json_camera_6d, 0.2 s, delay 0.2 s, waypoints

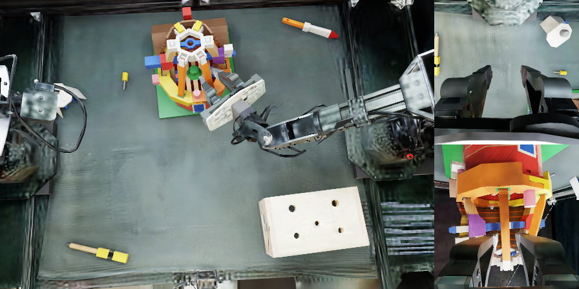R -19 -151 782, -58 -63 52, -80 57 -19, 24. L -365 -31 650, -1 22 98, -6 -97 22, 37. Camera 901, 0 -23 -97
{"right": {"position": [-0.019, -0.151, 0.782], "rotation": [0.177, 0.522, 0.835, -0.798, 0.572, -0.188], "gripper": 0.024}, "left": {"position": [-0.365, -0.031, 0.650], "rotation": [-0.998, 0.059, -0.019, -0.061, -0.974, 0.219], "gripper": 0.037}}

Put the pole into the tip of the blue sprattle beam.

{"right": {"position": [-0.014, -0.146, 0.779], "rotation": [0.177, 0.521, 0.835, -0.802, 0.568, -0.184], "gripper": 0.024}, "left": {"position": [-0.367, -0.029, 0.649], "rotation": [-1.000, -0.002, -0.012, -0.001, -0.975, 0.222], "gripper": 0.038}}
